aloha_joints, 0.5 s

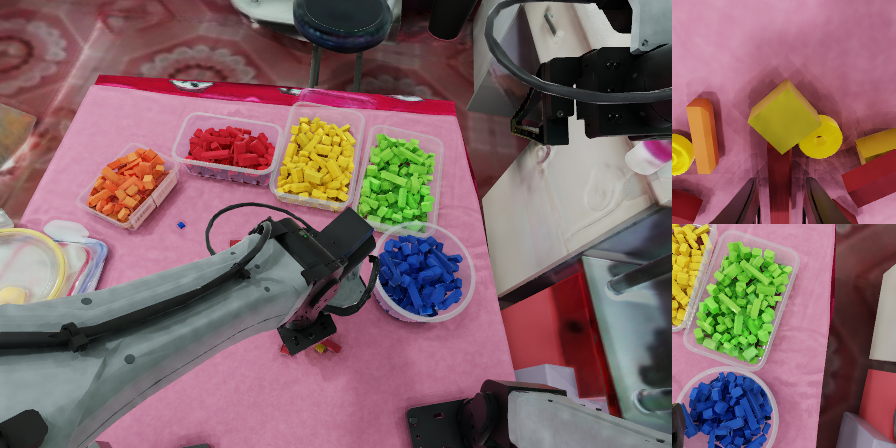R joints -12 77 99 -83 -5 -10, 280 -277 313, 48 -1 -88, -1 -100 0, 98. L joints -53 99 57 -47 0 18, 174 5 21, 0 0 -100, -94 -34 0, 23. Camera 66 12 560, 43 -15 -89, -14 -99 9
[-0.918, 1.731, 0.994, -0.828, -0.001, 0.307, 0.23, -0.217, 1.352, 1.724, -1.449, -0.093, -0.178, 1.00]

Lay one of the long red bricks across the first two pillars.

[-0.916, 1.741, 0.981, -0.812, -0.001, 0.309, 0.20, -0.217, 1.352, 1.724, -1.449, -0.093, -0.178, 1.00]
